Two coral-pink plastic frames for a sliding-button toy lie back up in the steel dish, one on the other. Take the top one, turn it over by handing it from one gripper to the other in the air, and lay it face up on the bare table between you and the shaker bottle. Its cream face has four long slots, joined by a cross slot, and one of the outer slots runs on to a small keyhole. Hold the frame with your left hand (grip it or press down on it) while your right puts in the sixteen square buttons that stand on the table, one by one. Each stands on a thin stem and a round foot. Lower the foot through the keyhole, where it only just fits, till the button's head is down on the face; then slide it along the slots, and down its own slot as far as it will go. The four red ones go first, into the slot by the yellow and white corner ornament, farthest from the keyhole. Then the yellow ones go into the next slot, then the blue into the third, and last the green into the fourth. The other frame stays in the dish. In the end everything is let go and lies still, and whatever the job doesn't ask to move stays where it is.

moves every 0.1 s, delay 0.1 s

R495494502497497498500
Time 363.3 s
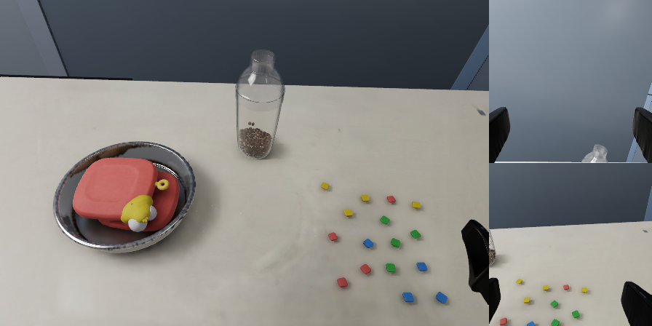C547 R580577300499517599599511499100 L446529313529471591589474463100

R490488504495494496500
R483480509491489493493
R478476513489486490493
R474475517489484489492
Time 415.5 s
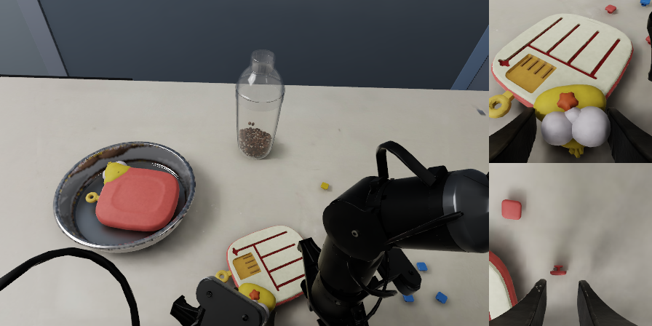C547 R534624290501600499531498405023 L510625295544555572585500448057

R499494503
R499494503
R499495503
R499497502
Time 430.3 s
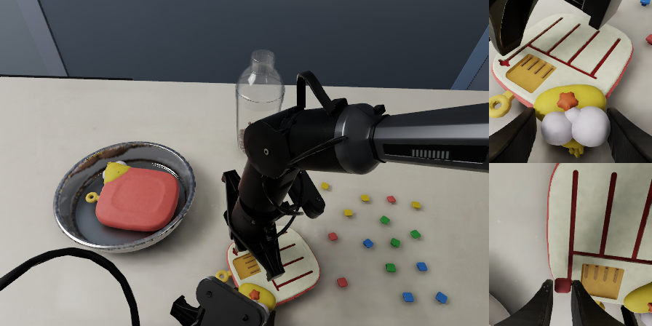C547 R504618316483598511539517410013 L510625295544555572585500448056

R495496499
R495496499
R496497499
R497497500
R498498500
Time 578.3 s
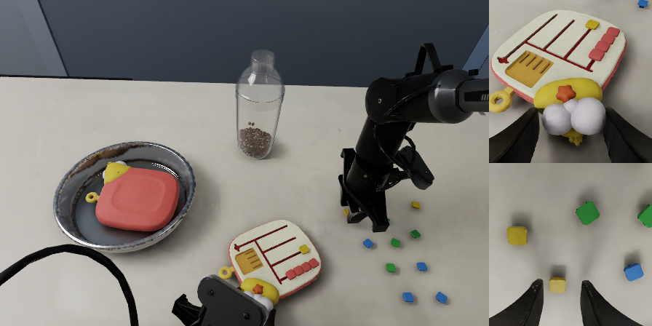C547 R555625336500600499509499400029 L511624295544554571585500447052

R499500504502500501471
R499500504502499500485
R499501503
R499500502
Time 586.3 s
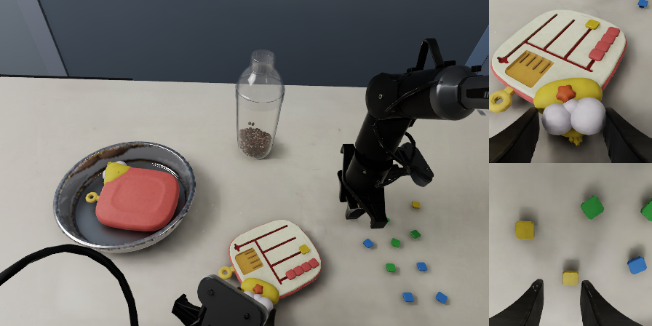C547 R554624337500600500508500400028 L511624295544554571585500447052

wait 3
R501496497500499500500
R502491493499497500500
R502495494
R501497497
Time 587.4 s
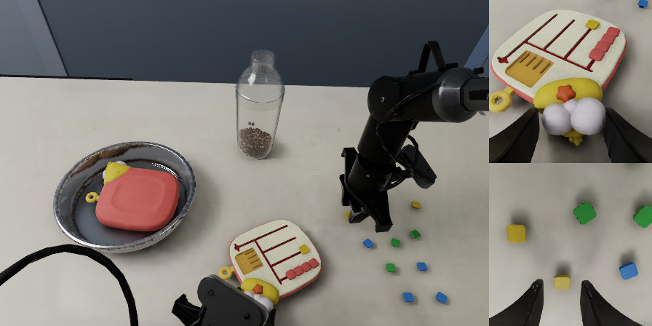C547 R555624336500600499510499401028 L511624295544554571585500447052

R500498501
R499498501
R499498501
R499498501
R499498501
R499498501
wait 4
R499503501
R498506501
R499506501
R499506500
R500505498
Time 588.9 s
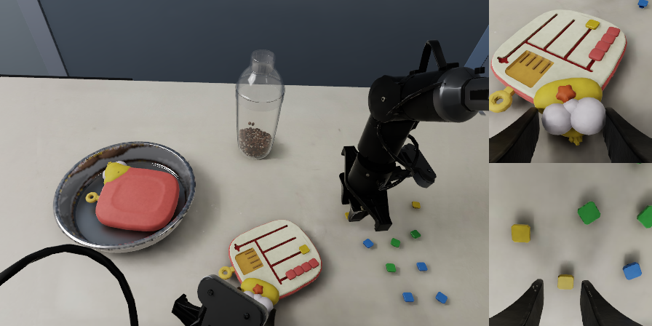C547 R555624337499600501510501401028 L511624295544554571585500447052

R500505498
R500505498499500500472
R500505497499500500472
R500505497499500500485
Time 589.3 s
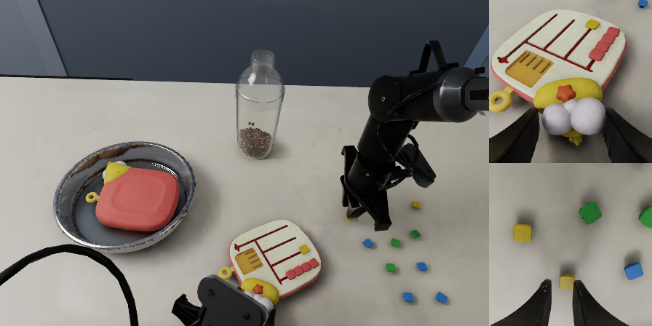C547 R555624337499600501510501401008 L511624295544554571585500447052

R500504497
R500503498
hold
R495492499500499500500
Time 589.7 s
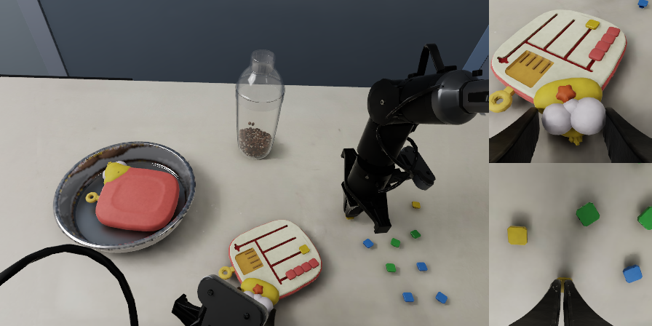C547 R555625336500600500510500401000 L511624295544554571585500447052

R489482499501498501500
R476480498502495502500
R463478498504493504500
R460481498505492504500
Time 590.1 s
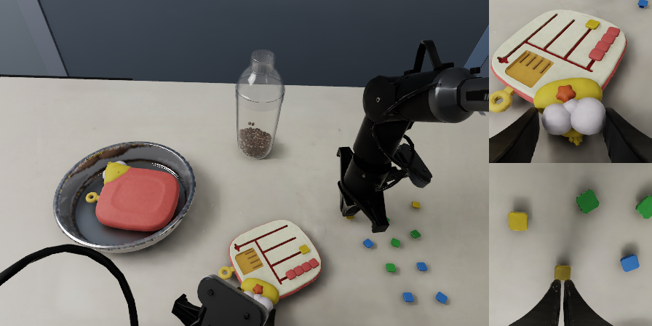C547 R552623335499600501514501401000 L511624295544554571585500447052

R457482495505492505500
R456483495505492505500
R457483496505493505500
R456486494506493506500
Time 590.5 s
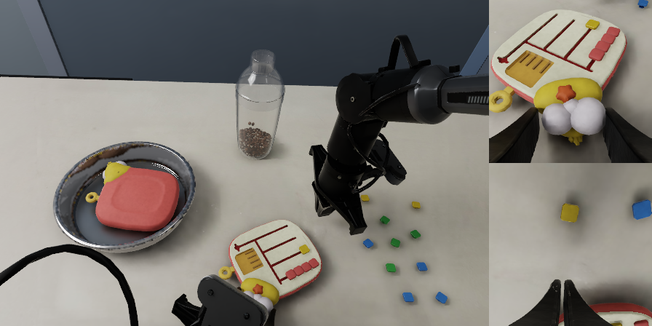C547 R539620332496600503524504403000 L511624295544554571585500447052

R455488492506493506500
R457490491506493506500
R458492487505493506500
R458493484505492506500
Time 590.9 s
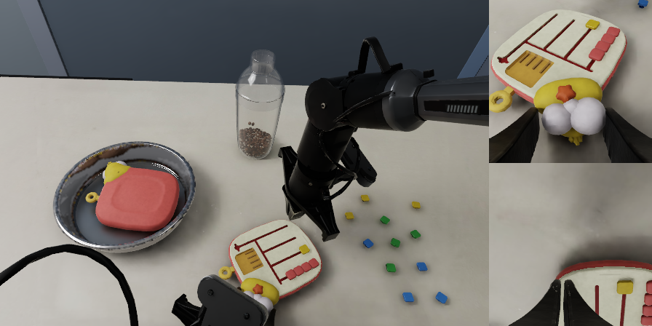C547 R526618329491599507533509406000 L511624295544554571585500447052

R461494485504493506500
R464494485504494505500
R468494486504495505500
R472495487504495504500
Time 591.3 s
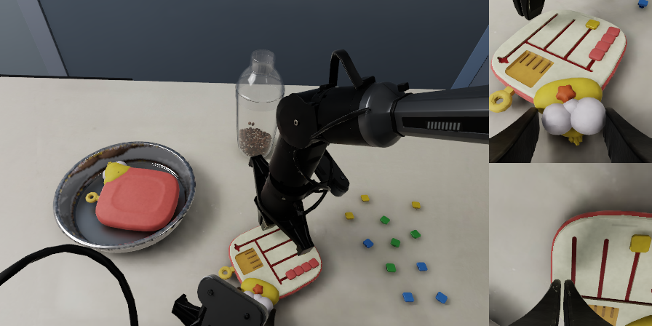C547 R513618323485598509542515410000 L511624295544554571585500447052

R476495489503496504500
R482494492502498504500
R486495493502500503500
R488496494
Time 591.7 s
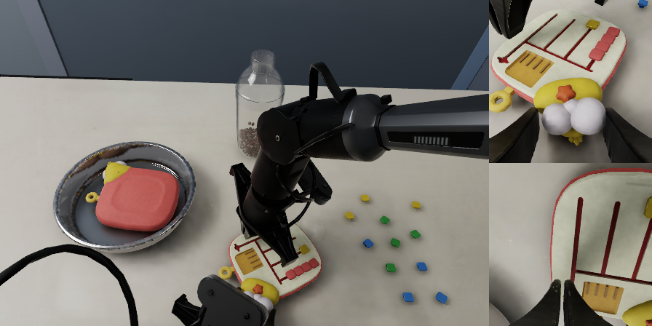C547 R508619320483598511545517412000 L511624295544554571585500447052

R488496495
R489496496
R489497496
R489497496
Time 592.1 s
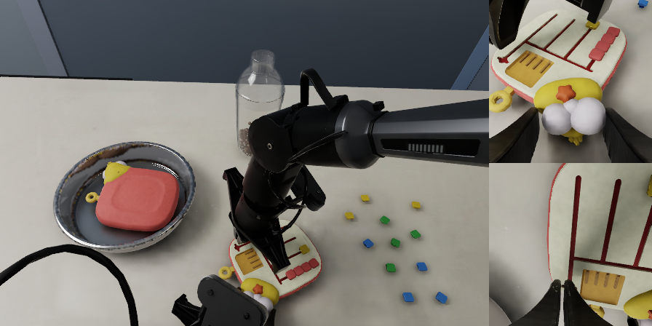C547 R505619318482598511544518412000 L511624295544554571585500447052

R490498497
R493498499
R495498501
R496497502
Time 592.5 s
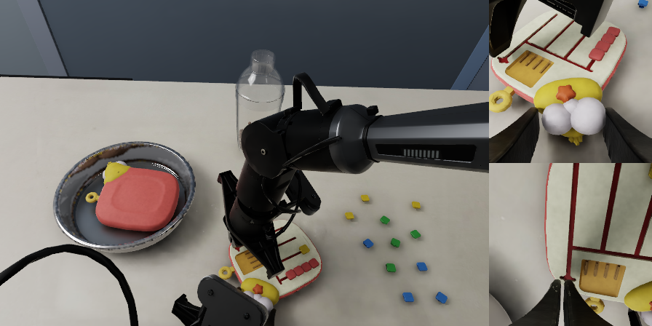C547 R504619317482598511544518412000 L511624295544554571585500447052

R496497501
R497497501
R498498502
R499498502
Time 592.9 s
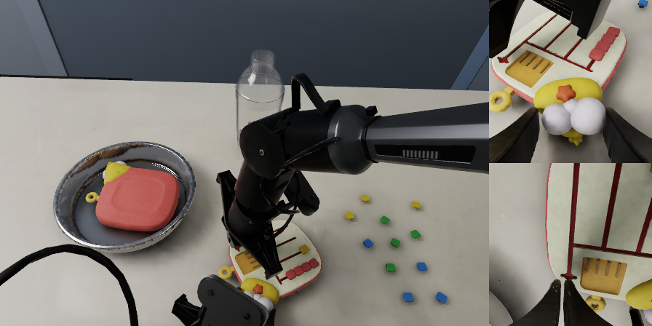C547 R503619317482598511544519412000 L511624295544554571585500447052

R499498501
hold
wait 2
R510500506498502499514
R520499513497505498508
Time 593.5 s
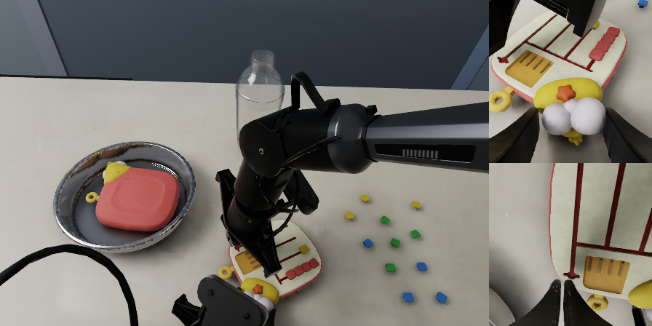C547 R503619317481597512544519412002 L511624295544554571585500447052

R532499518496508496510
R540500520495510495505
R541501519494509494500
R542501517494509494510
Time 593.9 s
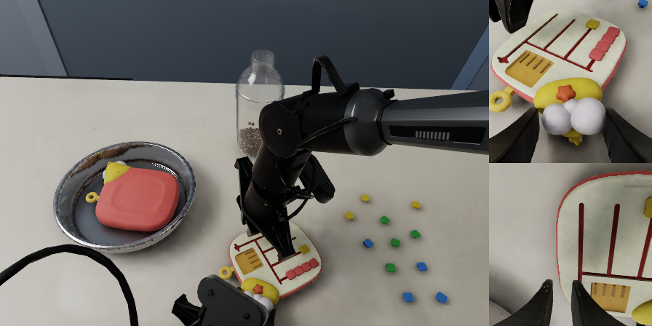C547 R512618325485598511535516408013 L511624295544554571585500447052

R544501516494509494510
R546502515494510494505
R533502509495507496500
R534503507495506496506
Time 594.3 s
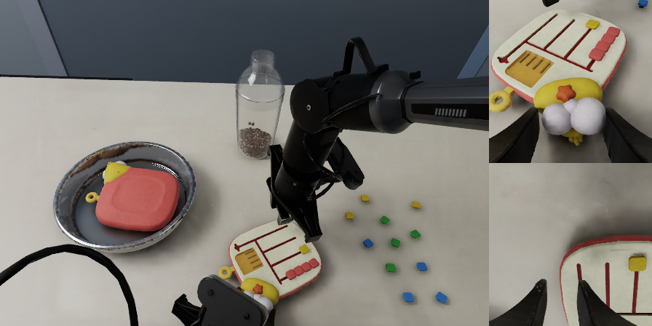C547 R524617331491599508526510404023 L511624295544554571585500447052

R538503506495506496506
R545504508495507496500
R536503506496505497500
R536505503496505497500
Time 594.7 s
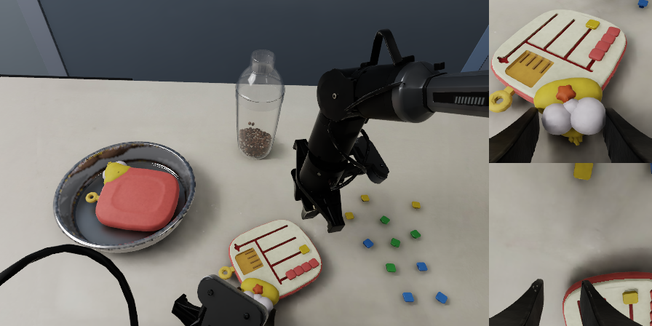C547 R535618334494600506519507402028 L511624295544554571585500447052

R538507500495504496500
R541508499494504496500
R536508497494503497500
R531507495495503497500
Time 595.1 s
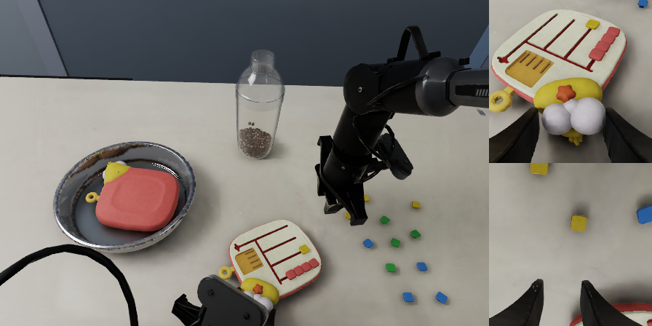C547 R545618337497600505514505401028 L511624295544554571585500447052

R526507494495502498500
R523507493495502498500
R521506493496502498500
R517506492496501498500
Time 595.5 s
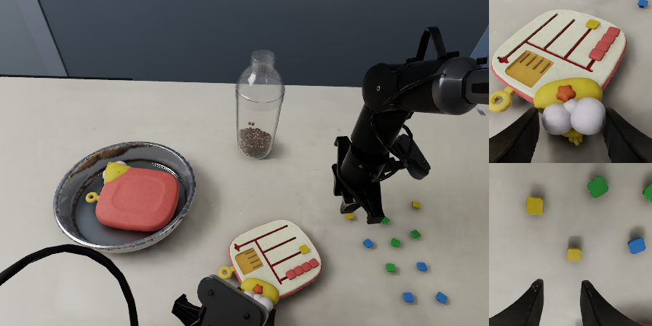C547 R552619337498600503511504401028 L511624295544554571585500447052

R512508493496500499500
R508510494497500499500
R506512494497500499500
R505513495
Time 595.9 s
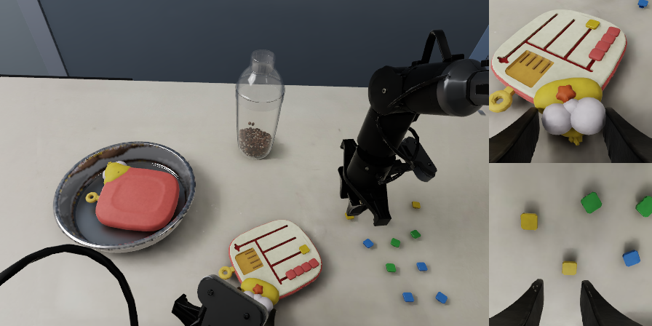C547 R554621337499600502510502401028 L511624295544554571585500447052

R504511496
R504508496
R504506495
R504505495
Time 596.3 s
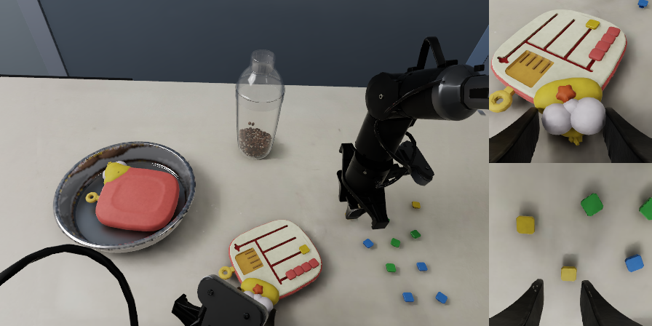C547 R554623337499600502510502401028 L511624295544554571585500447052

R504505495
R504503497
R503502498
R502501499
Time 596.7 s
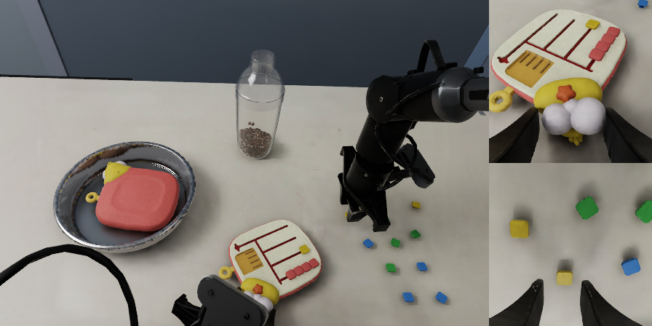C547 R554624336500600501510501400028 L511624295544554571585500447052

hold
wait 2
R500504500
R500508500
R500508500
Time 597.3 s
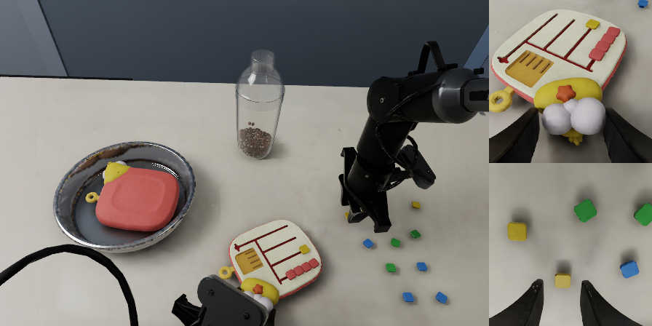C547 R555624336500600500510500401028 L511624295544554571585500447052

R500504500
R499501501501500500472
R499500501501500500472
R499500501501500500485
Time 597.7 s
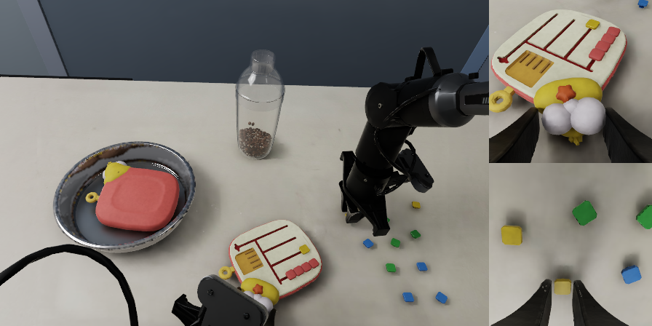C547 R555626335500600500510500401012 L511624295544554571585500447052

R499499501501500501488
R500499500500500500488
R500500500500500500488
R494490499500499501490
R489481500501498501490
R475479499503495503490
R462478498504492504490
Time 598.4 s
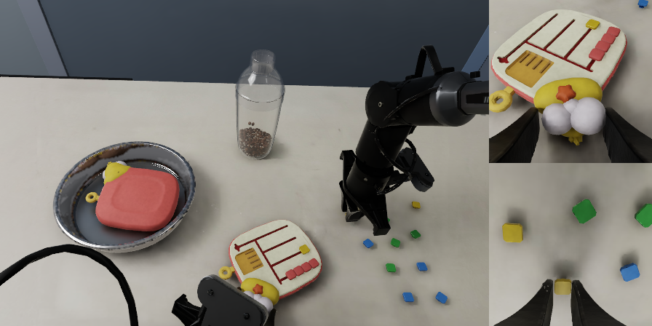C547 R553624335500600501512501401012 L511624295544554571585500447052

R458481498504492505490
R455483496504492505490
R455483494504492505490
R456483493504492505490
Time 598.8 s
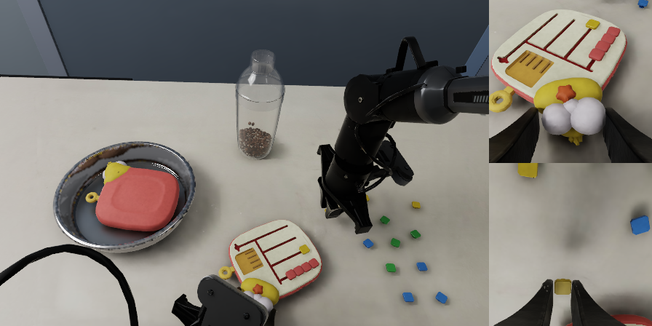C547 R541620333496600504522505403013 L511624295544554571585500447052

R455486492504492506490
R453488490505492506490
R455490490505493506490
R454492488505493507490
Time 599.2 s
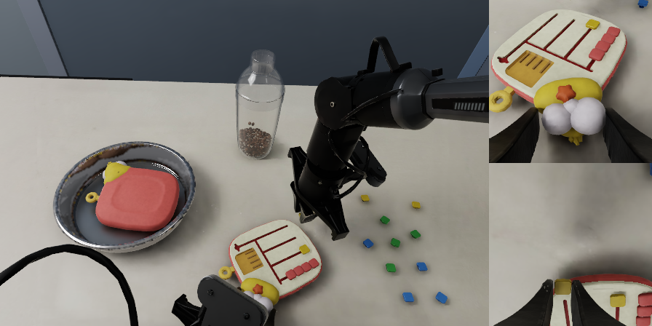C547 R528618329492599506533509406013 L511624295544554571585500447052

R455493486505493507490
R459494485504493506490
R462495484504494505490
R466495485503495505490
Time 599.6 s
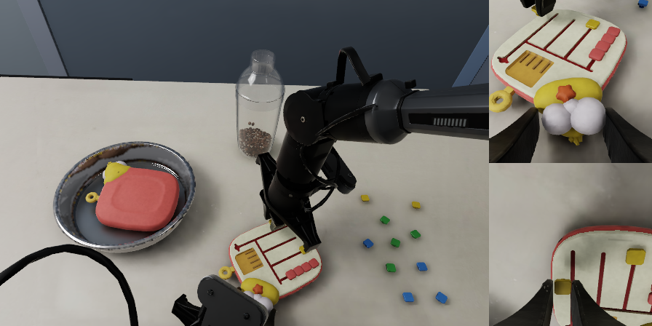C547 R517618325487599509540514409013 L511624295544554571585500447052

R470496486503496505490
R475495488502497504490
R481495491502498504490
R484495492501500503490
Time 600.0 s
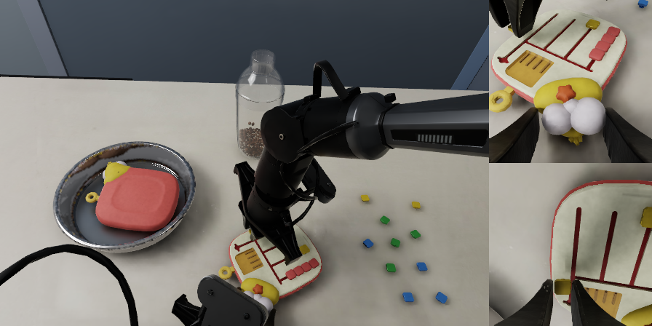C547 R510619321484598511545517412013 L511624295544554571585500447052

R485496493
R485497493
R486497494
R487498495
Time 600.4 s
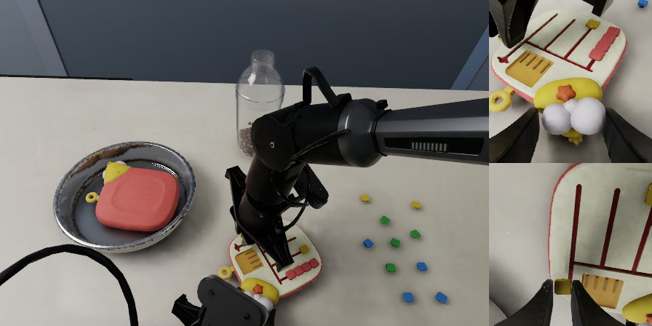C547 R506619319483598512545518413013 L511624295544554571585500447052

R487499495
R488499496
R490499497
R492499499
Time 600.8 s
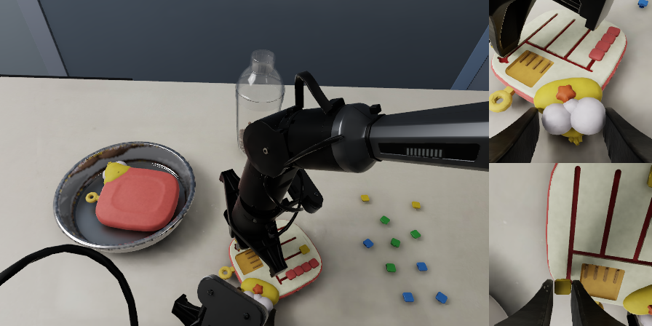C547 R504619317483598512545518413013 L511624295544554571585500447052

R493498500
R493498500
R493498500
R493498500
R494498500
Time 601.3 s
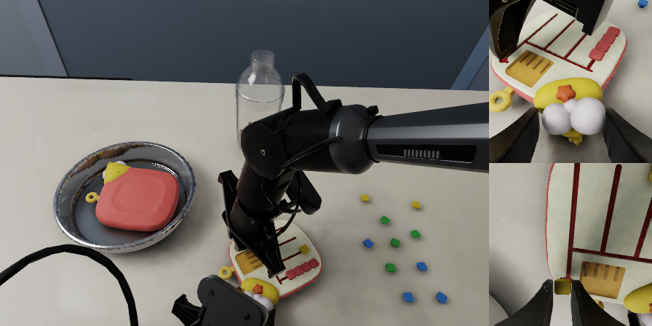C547 R504619317483598512545518412013 L511624295544554571585500447052

R496498501
R498499500
hold
hold
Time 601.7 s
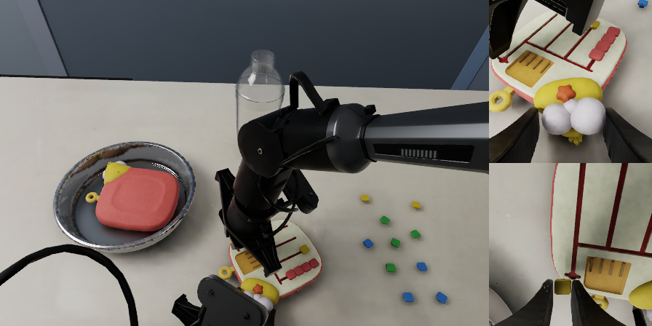C547 R502619317482598512544519412013 L511624295544554571585500447052

hold
R501503499500501500490
R503505498499502501490
R503506498
R503507497
R504506497
R505506498
